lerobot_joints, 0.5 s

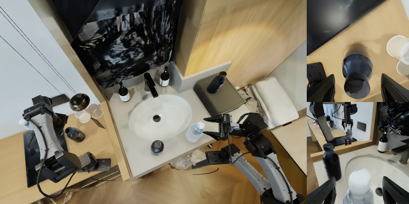R joints 20 26 42 -28 -56 -12, 107 -214 223, 23 97 -11, 97 -22 3, 61. L joints 30 75 77 -86 -8 -50, 180 528 98, 2 17 -99, 99 -17 -1, 60. Camera -102 46 889, 46 -3 -89, -6 -100 0
{"right_j1.pos": 19.8, "right_j2.pos": 25.7, "right_j3.pos": 42.2, "right_j4.pos": -28.3, "right_j5.pos": -56.4, "right_j6.pos": -12.0, "right_grip.pos": 62, "left_j1.pos": 29.9, "left_j2.pos": 75.0, "left_j3.pos": 76.9, "left_j4.pos": -86.0, "left_j5.pos": -7.7, "left_j6.pos": -49.9, "left_grip.pos": 61}

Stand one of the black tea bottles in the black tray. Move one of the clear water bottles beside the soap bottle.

{"right_j1.pos": 31.1, "right_j2.pos": 25.4, "right_j3.pos": 37.9, "right_j4.pos": -21.2, "right_j5.pos": -42.3, "right_j6.pos": -6.1, "right_grip.pos": 61, "left_j1.pos": 29.9, "left_j2.pos": 75.0, "left_j3.pos": 76.9, "left_j4.pos": -86.0, "left_j5.pos": -7.7, "left_j6.pos": -49.9, "left_grip.pos": 62}
